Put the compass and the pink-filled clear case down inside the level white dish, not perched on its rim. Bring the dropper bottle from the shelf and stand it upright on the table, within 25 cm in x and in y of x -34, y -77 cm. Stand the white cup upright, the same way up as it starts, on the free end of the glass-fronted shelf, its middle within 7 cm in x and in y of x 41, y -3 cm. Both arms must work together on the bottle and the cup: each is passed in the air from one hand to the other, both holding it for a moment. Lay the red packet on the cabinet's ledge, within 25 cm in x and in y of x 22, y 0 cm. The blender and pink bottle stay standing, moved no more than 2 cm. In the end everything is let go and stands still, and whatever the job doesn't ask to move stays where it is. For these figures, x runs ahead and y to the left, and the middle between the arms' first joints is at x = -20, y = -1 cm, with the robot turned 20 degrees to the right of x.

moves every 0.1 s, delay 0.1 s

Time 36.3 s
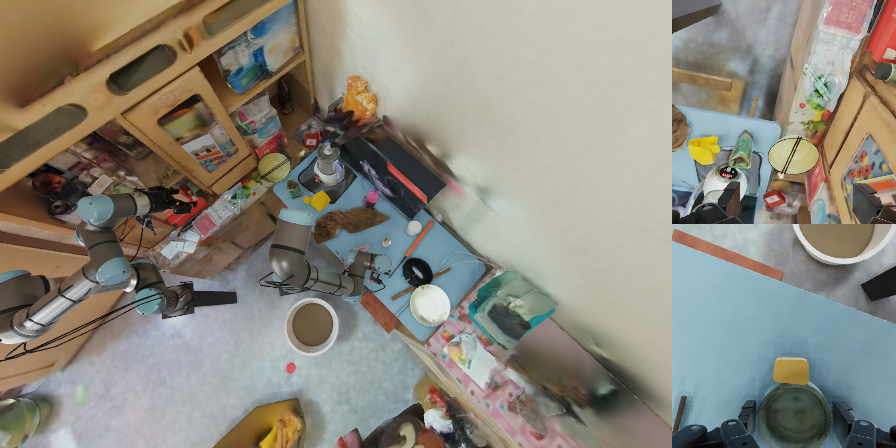C574 R554850286503600503410502543059 L360733343530584545417500556087

R499500500500500500460
R499500500500500500460
R500483500500500500460
R500465499
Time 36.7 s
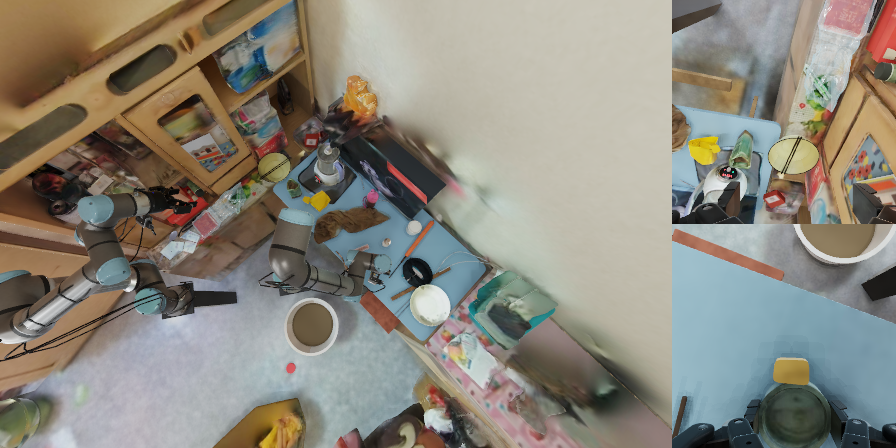C574 R554850286504600503410502543056 L360733343530584545417500556087

R511445491500506500490
R523428482500511500490
R543437466500521501490
R560450452500529501490
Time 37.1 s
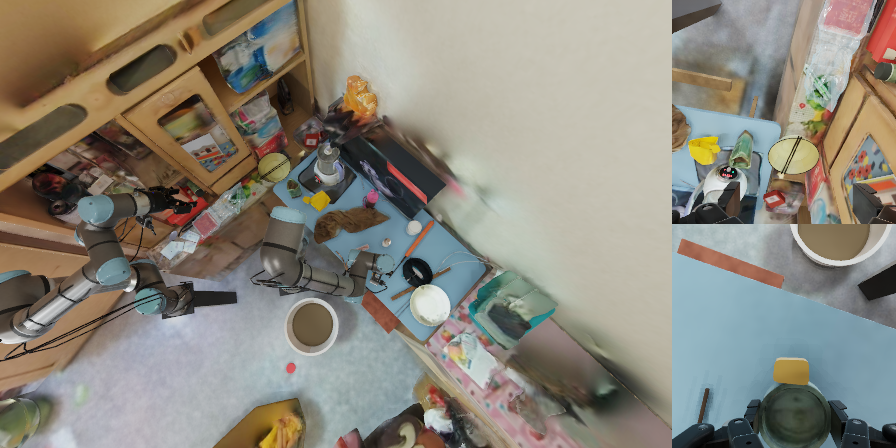C574 R556839284503600503411501546056 L360733343530584545417500556087

R574469440501536501490
R583485432501541501490
R588495428501543501490
R591501426501545502490
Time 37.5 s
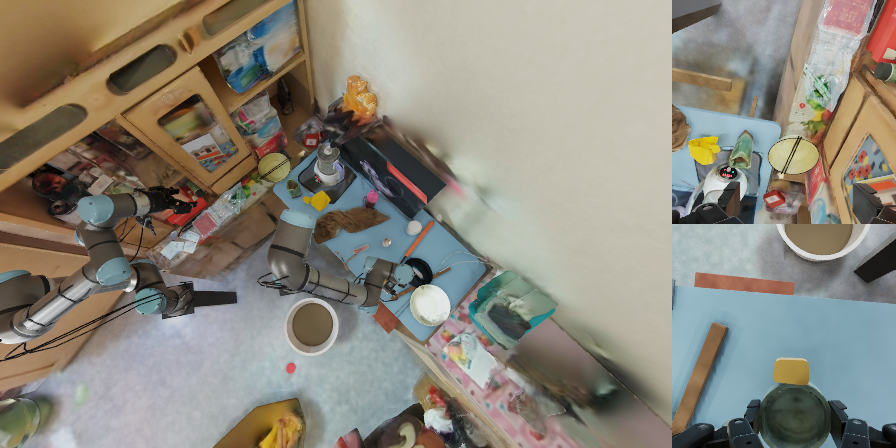C574 R573830271503600503427500569056 L360733343530584545417500556087

R592504425501545502490
R593505425501546502490
R592507425501545502490
R592508425501545501490
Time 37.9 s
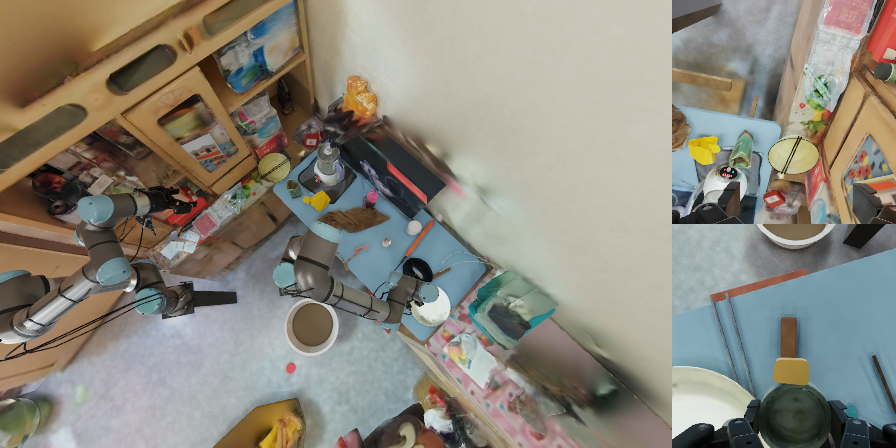C574 R595831253502600503458499591056 L360733343530584545417500556087

R578521436501538501490
R564534448501532501490
R542537465501521501490
R526535479501513500490
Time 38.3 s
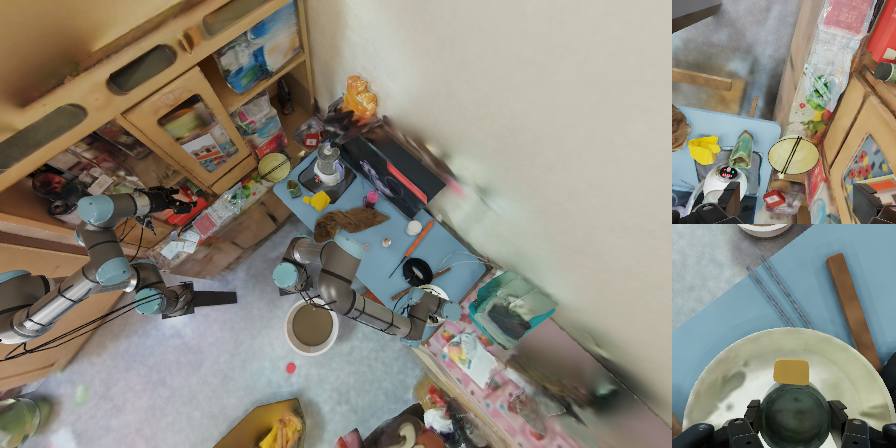C574 R614836238502600503490497599056 L360733343530584545417500556087

R514529489500507500490
R507523495500503500490
R504519498
R502517499
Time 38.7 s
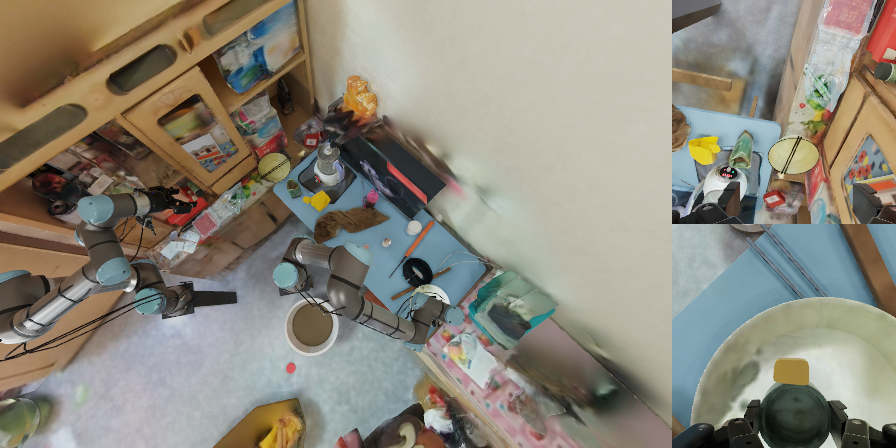C574 R619844234502600503498497600056 L360733343530584545417500556087

R501512500
R500508500
R500504500500500500514
R500502500500500500509
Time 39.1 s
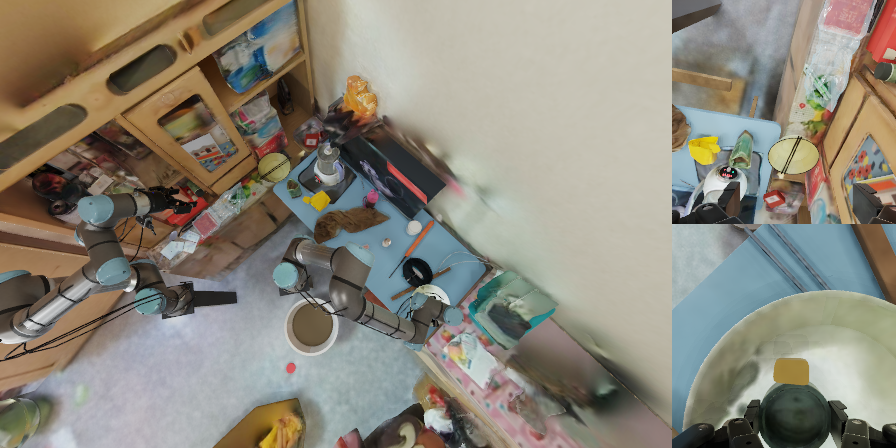C574 R619847234502600503498497600056 L360733343530584545417500556087

R500502500500500500509
R499502500500500500509
R499501500500500500508
R500499500
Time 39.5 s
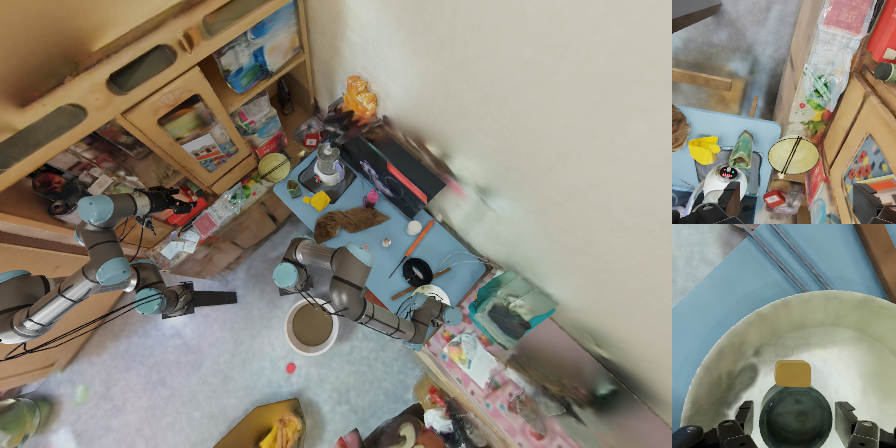C574 R619848234502600503498497600065 L360733343530584545417500556087

hold
R501498500
R501498500
R501498500
R501498500
R501498500
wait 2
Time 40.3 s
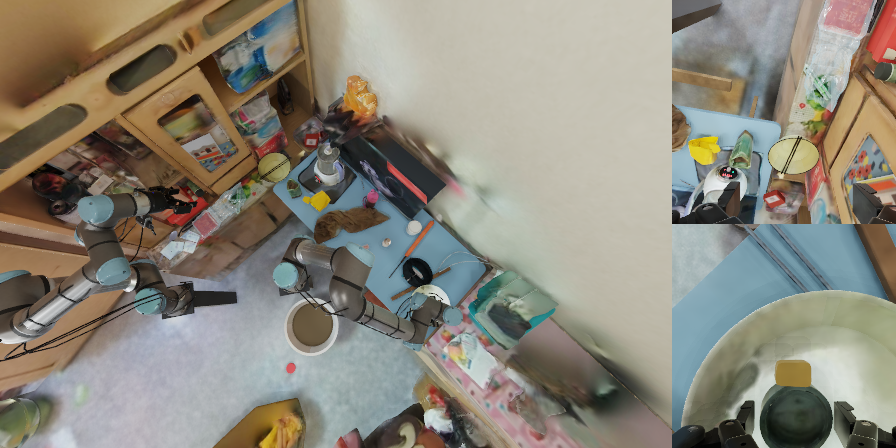C574 R619847234503600503498497600065 L360733343530584545417500556087

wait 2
R500487501
R499473501
R491459510500499500490
R482451519500498500490
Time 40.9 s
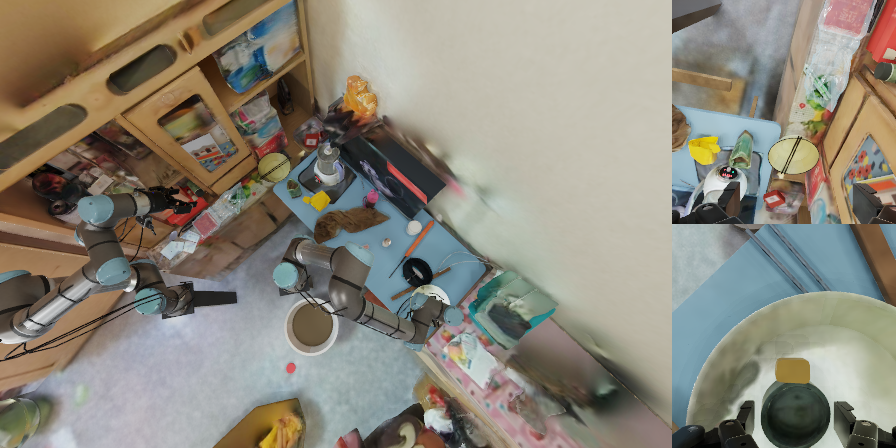C574 R619844234503600503498497600065 L360733343530584545417500556087

R464460537500495500490
R448472553500493500490
R436486566500490500500
R429496574500489500500
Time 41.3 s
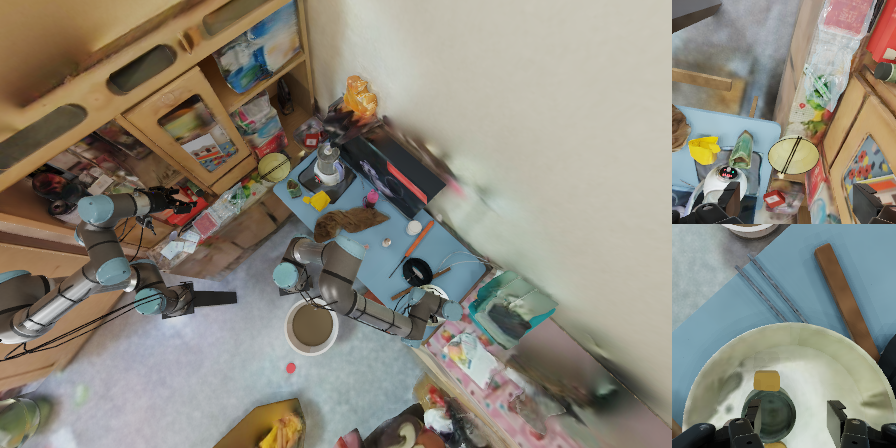C574 R612834241503600503495497600055 L360733343530584545417500556087

R425503578500488500500
R422507580499488500500
R421508581499488500500
R421509581499488500500
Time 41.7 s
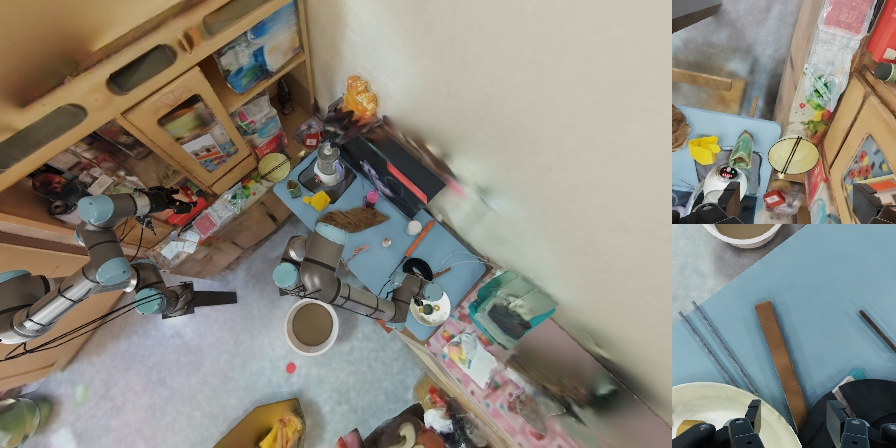C574 R595834259503600503485497599055 L360733343530584545417500556087

R420509580499488500500
R420509580500488500500
R420509580500488500500
R420509580500488500500
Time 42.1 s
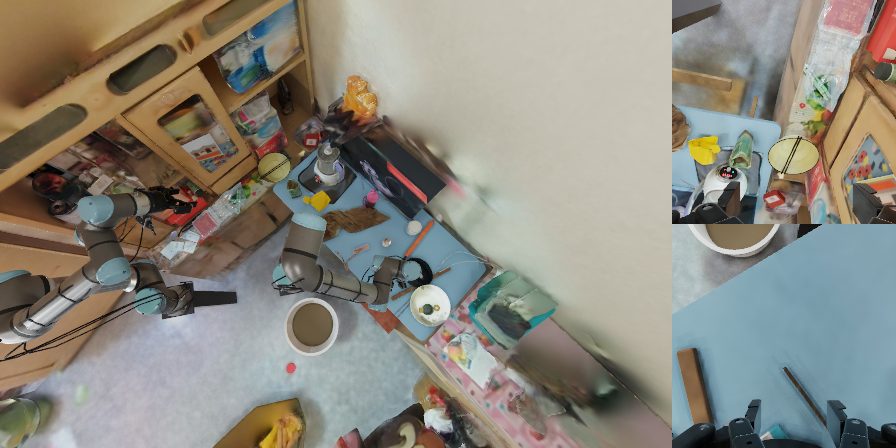C574 R576835279502600503475498597055 L360733343530584545417500556087

R421509581500488499500
R421509581500488499500
R425509576500489499500
R429509571499490500500
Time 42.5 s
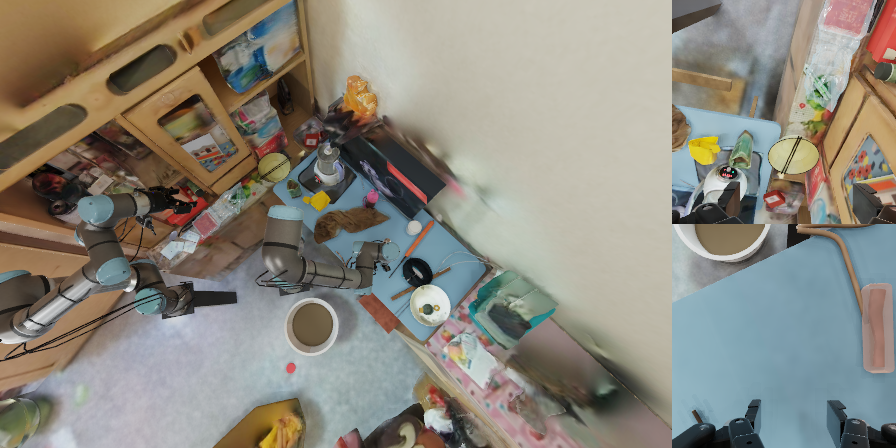C574 R557837299503600503466498594055 L360733343530584545417500556087

R447507552499493500500
R465505533499495500500
R480503518
R490502509
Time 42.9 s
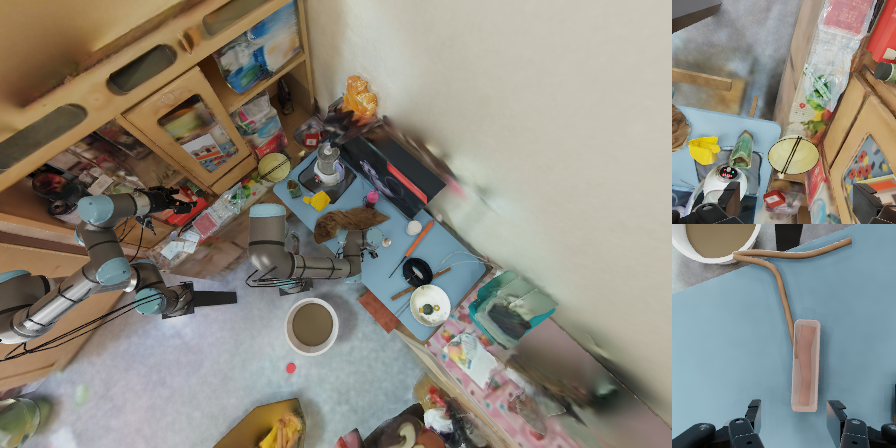C574 R544839312503600502459499591055 L360733343530584545417500556087

R495502504
R497501502
R498501500
hold
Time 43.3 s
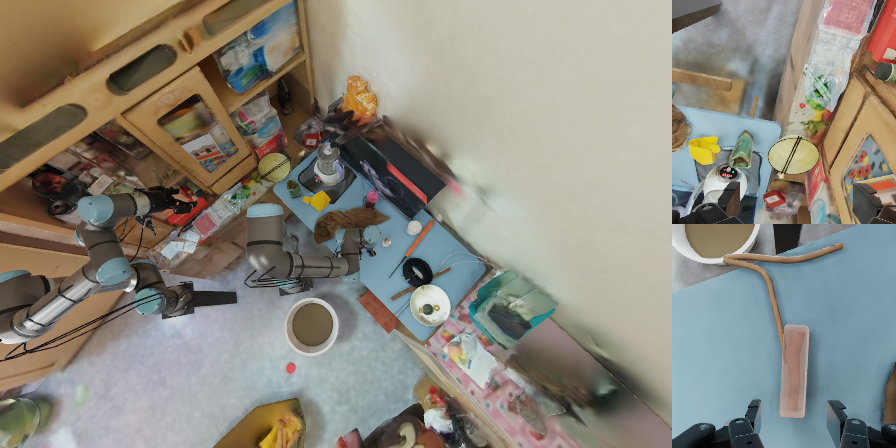C574 R542839314503600502458499591055 L360733343530584545417500556087

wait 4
R495508497501501500500
R489516496
R486522495501502500500
R484526495
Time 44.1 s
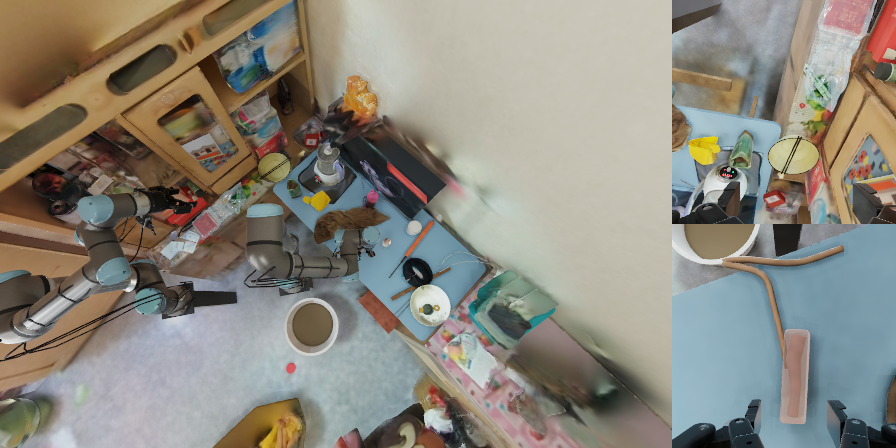C574 R541840313503600502459499591055 L360733343530584545417500556087

R487524496
R489522497
R492519498
R493517499
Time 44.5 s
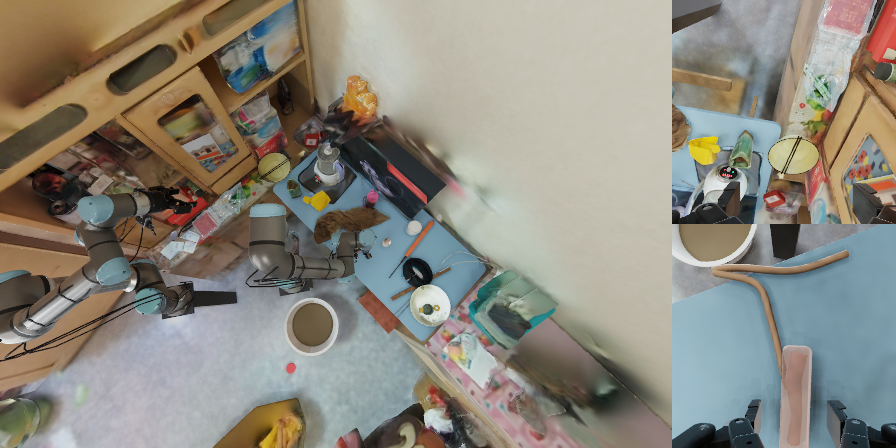C574 R537846312503600503460499592055 L360733343530584545417500556087

R495513499
R497509500
R498505500500500501460
R499503500500500501460
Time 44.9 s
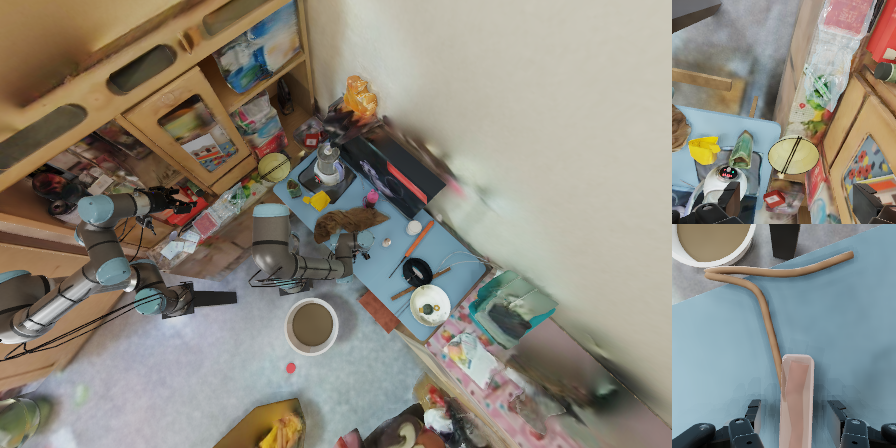C574 R536849312503600503460499592055 L360733343530584545417500556087

R499502501500500501460
hold
R500500501500500500460
R500500501500500500472
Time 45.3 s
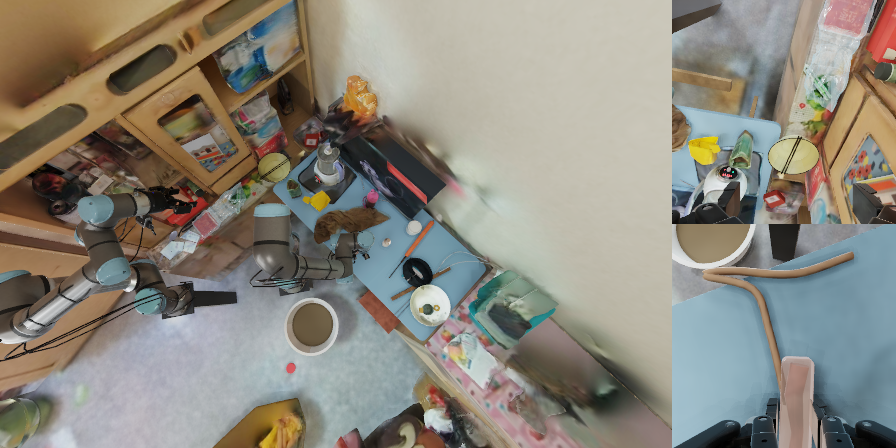C574 R536850312502600503460498592026 L360733343530584545417500556087

R500500501500500500475
R500500500500500500475
R505483496500501500475
R510467493
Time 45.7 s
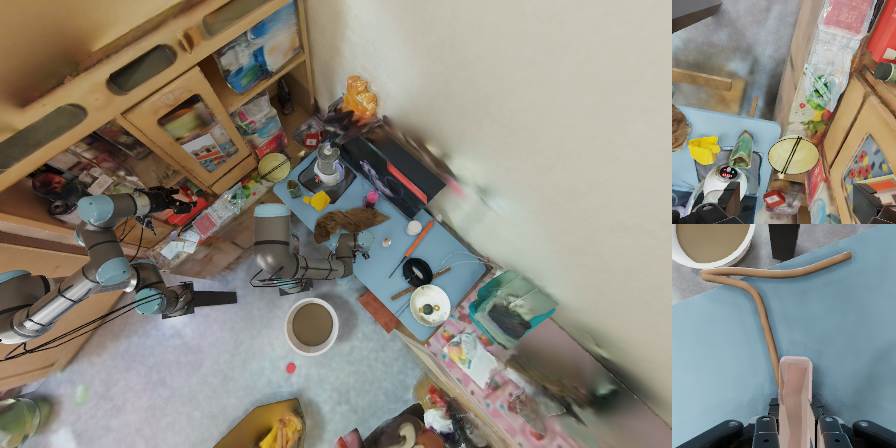C574 R536850312502600503460498592025 L360733343530584545417500556087

R529456479500503499490
R546451465500505499490
R564459452500507499490
R576467442500508500490
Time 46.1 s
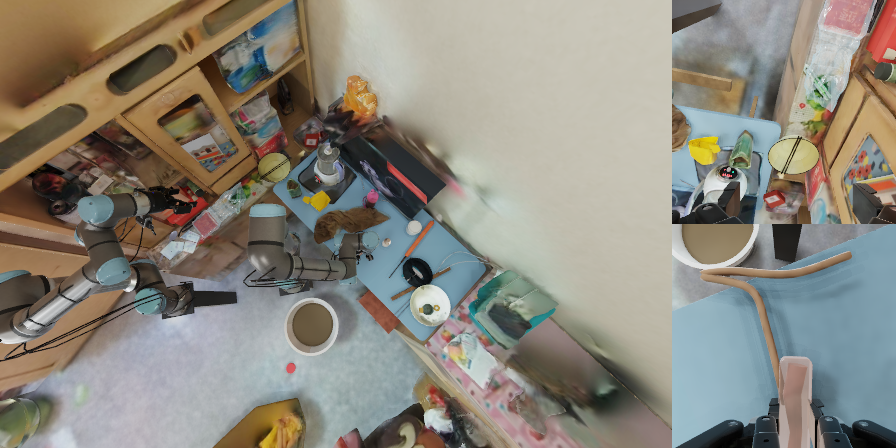C574 R542841308502600503462498592025 L360733343530584545417500556087

R584475436501509500490
R588481433501509500490
R590484431501509500490
R591486431500509500490
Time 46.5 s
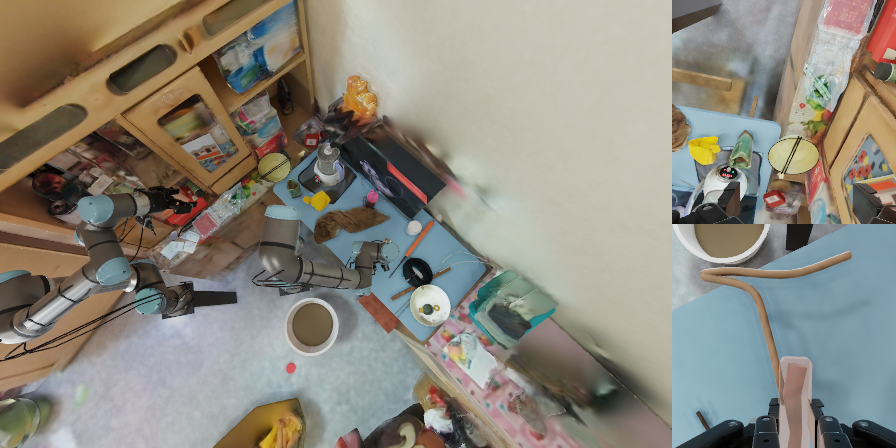C574 R561834294503600503469498595025 L360733343530584545417500556087

R592487430500509500490
R592487430500510500490
R592487430500510500490
R592487429500510500490
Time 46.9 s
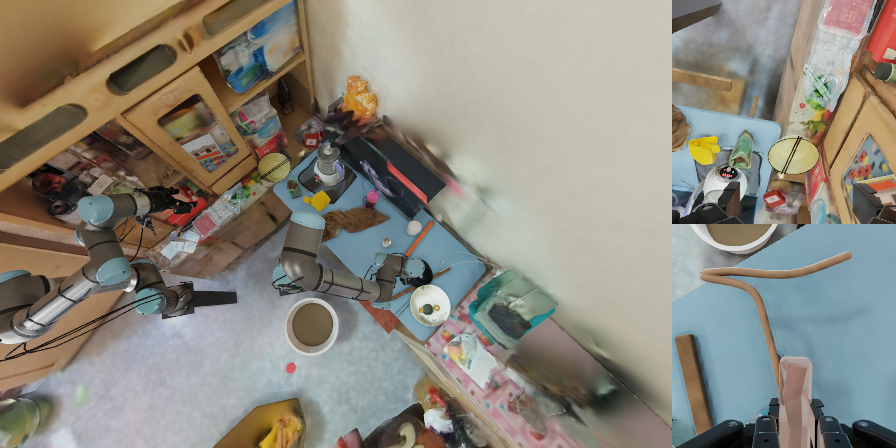C574 R584831278503600503476498597025 L360733343530584545417500556087

R591488430500510500490
R590489431500509500490
R581500437500508500490
R573511443500508500490
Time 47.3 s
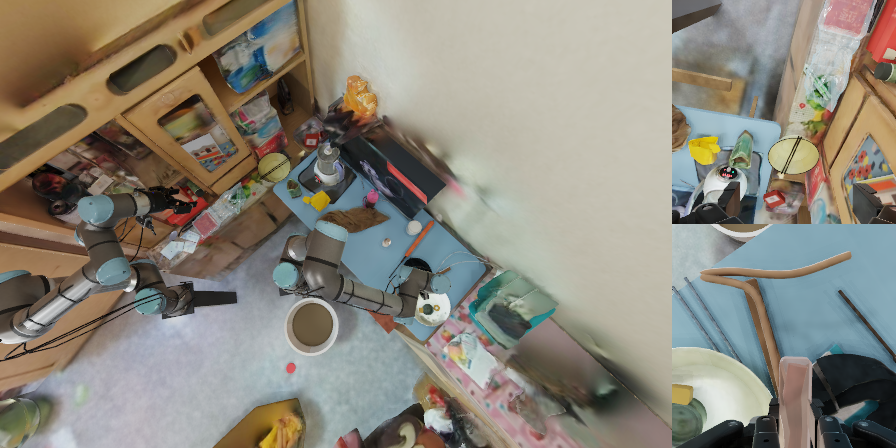C574 R606828262503600503484498599025 L360733343530584545417500556087

R552529458500506500490
R534543472500504500490
R518542483
R509537491
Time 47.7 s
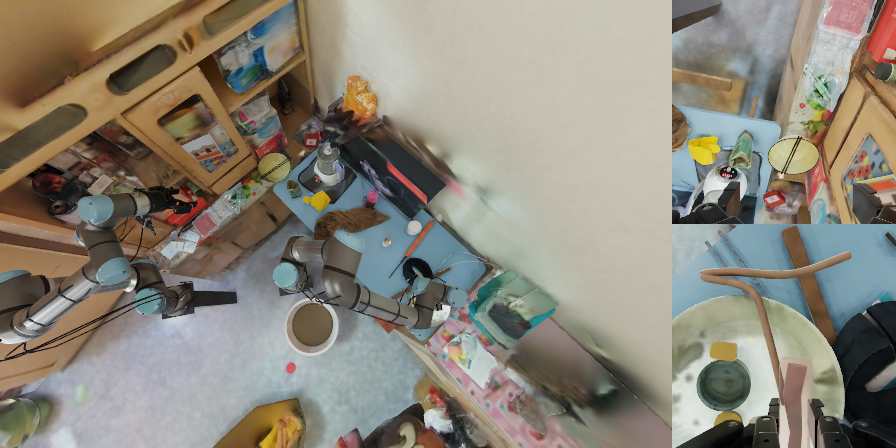C574 R620834251503600503489498599025 L360733343530584545417500556087

R504529495
R502524497
R500520498
R500518498
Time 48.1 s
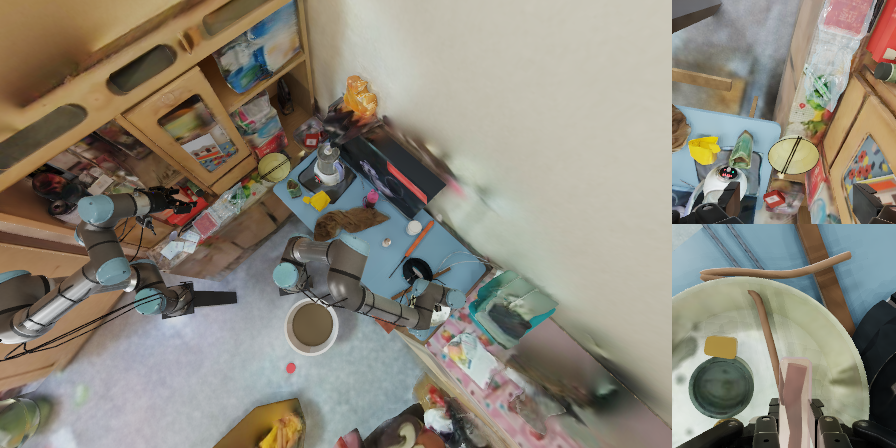C574 R622841250503600503489498599025 L360733343530584545417500556087

R499514498
R499510498
R499506498500500500514
R499503498500500500511
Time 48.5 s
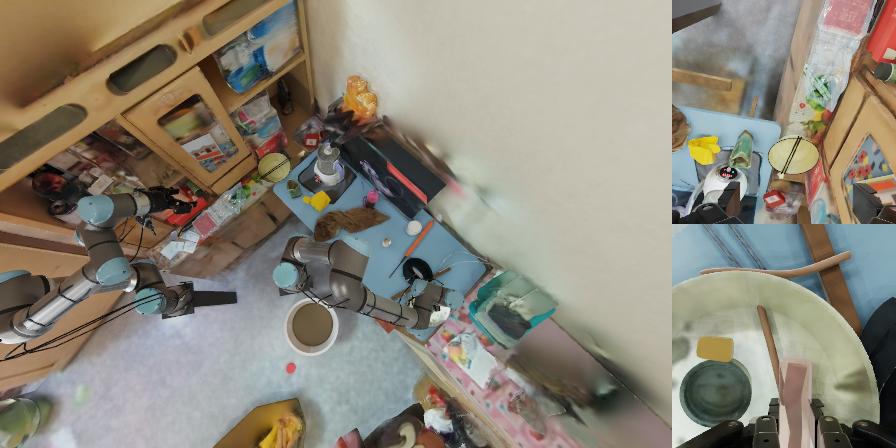C574 R622845250503600503489498599025 L360733343530584545417500556087

R499502498500500500511
R499502499500500500511
R499502499500500500509
hold
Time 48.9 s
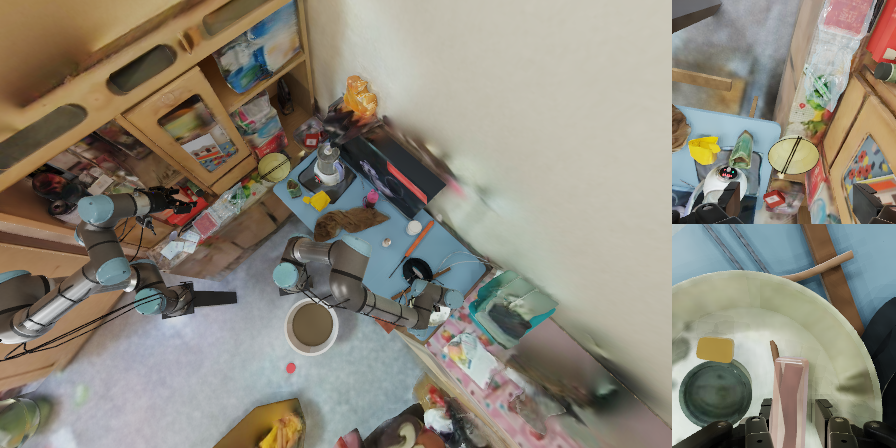C574 R622845250503600503489498599036 L360733343530584545417500556087

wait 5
R500486500
R500473500
R499458509500497500540
R499445518500493499540
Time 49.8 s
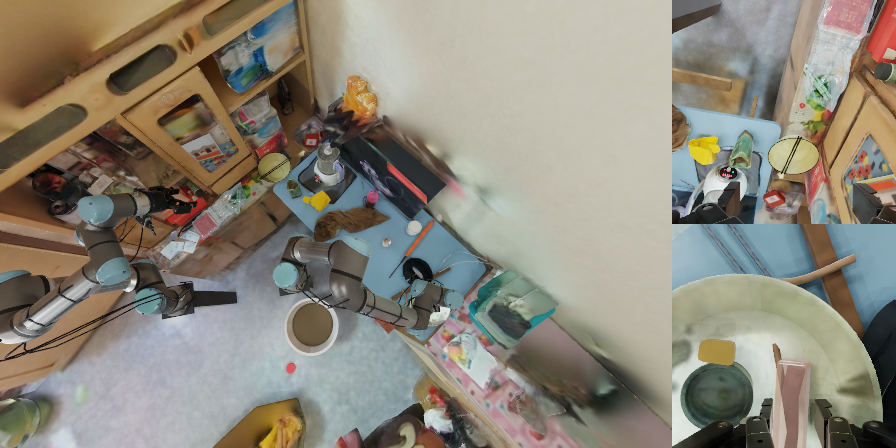C574 R621844249503600503489498599036 L360733343530584545417500556087

R495450542500485499540
R491457564500477499540
R488468583499471499539
R485478595499466499525
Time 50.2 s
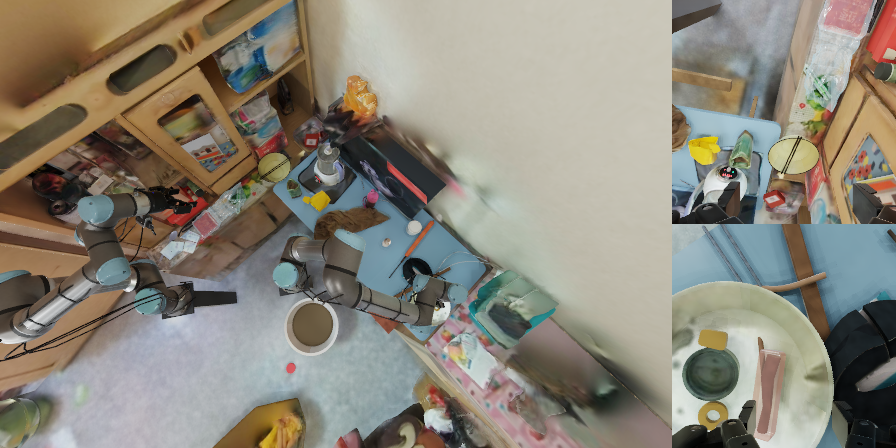C574 R620832257503600503479498598069 L360733343530584545417500556087

R483484601499464499512
R483487604499462499512
R482489605499462499500
R482490606499462499500
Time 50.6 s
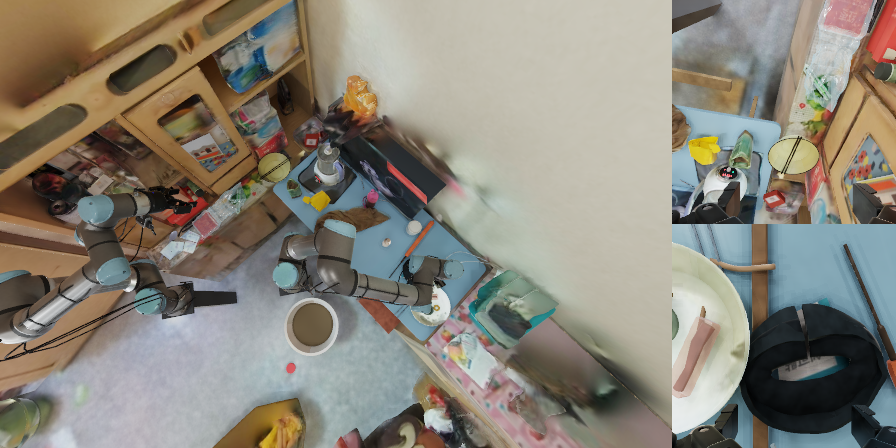C574 R617828281503600503452499588088 L360733343530584545417500556087

R482490607499462499500
R482490607499461499500
R482490607499461499500
R482490607499461499500
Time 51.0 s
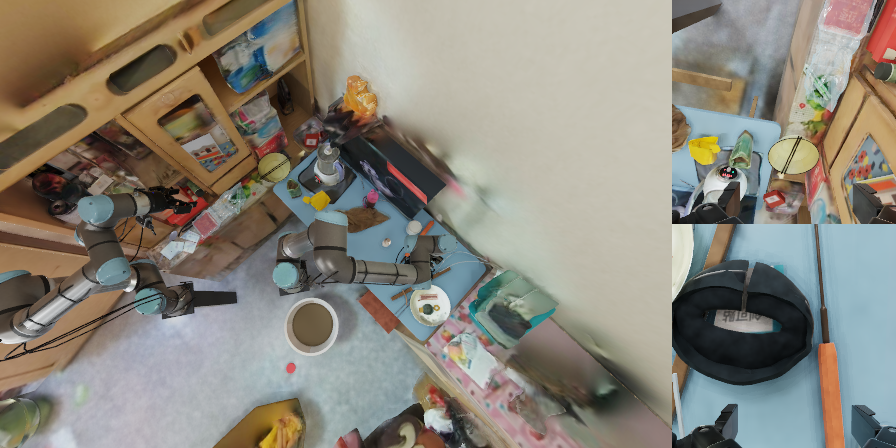C574 R613827306502600503426499568088 L360733343530584545417500556087

R484490599499464499500
R485492592499467499500
R489495567499476499500
R492496544499484499500
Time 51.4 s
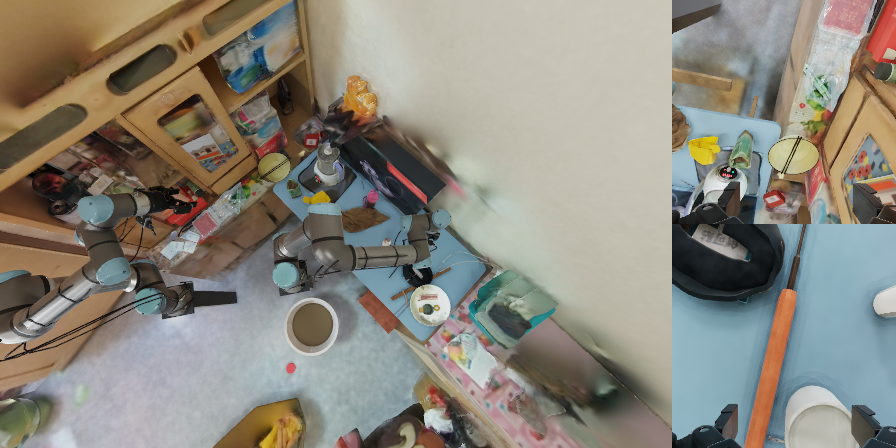C574 R609824330502600503410501543088 L360733343530584545417500556087

R495498525499491499500
R498499512500496500500
R499499506
R500499503
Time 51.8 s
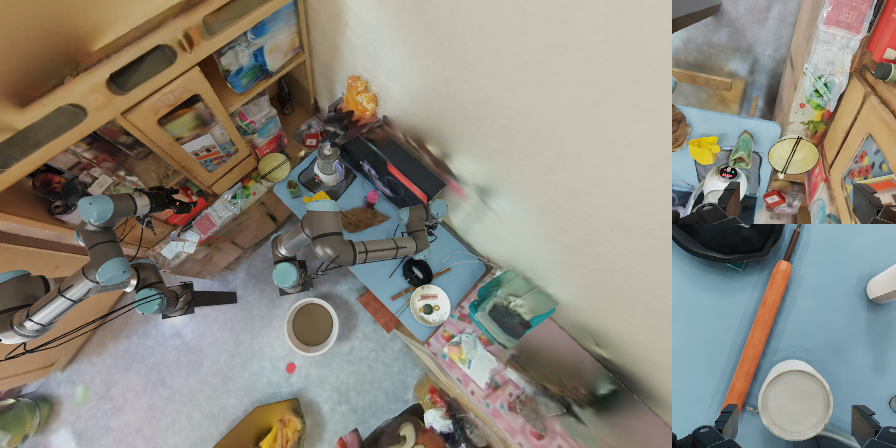C574 R607824338502600503406501533088 L360733343530584545417500556087

R500499502
hold
hold
hold
